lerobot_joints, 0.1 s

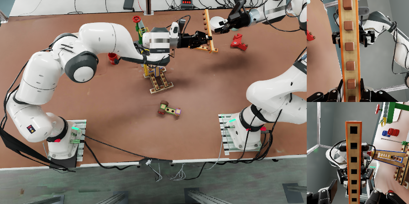R joints -35 24 22 -115 60 75 -60, 474 -381 318, -28 96 0, 17 5 -98, 58. L joints -51 48 -12 -72 -123 146 62, 398 -317 306, 2 -100 -5, -20 -6 98, 32. Camera -257 11 1030, 39 -1 -92, -5 -100 -1
{"right_j1.pos": -34.8, "right_j2.pos": 24.1, "right_j3.pos": 21.6, "right_j4.pos": -114.8, "right_j5.pos": 60.4, "right_j6.pos": 75.0, "right_j7.pos": -59.9, "right_grip.pos": 65, "left_j1.pos": -50.7, "left_j2.pos": 47.7, "left_j3.pos": -12.3, "left_j4.pos": -72.2, "left_j5.pos": -122.6, "left_j6.pos": 145.6, "left_j7.pos": 61.6, "left_grip.pos": 36}

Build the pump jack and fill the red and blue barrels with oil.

{"right_j1.pos": -34.8, "right_j2.pos": 24.1, "right_j3.pos": 21.6, "right_j4.pos": -114.8, "right_j5.pos": 60.4, "right_j6.pos": 75.0, "right_j7.pos": -59.9, "right_grip.pos": 64, "left_j1.pos": -50.5, "left_j2.pos": 47.4, "left_j3.pos": -12.4, "left_j4.pos": -72.4, "left_j5.pos": -122.8, "left_j6.pos": 145.6, "left_j7.pos": 61.5, "left_grip.pos": 0}
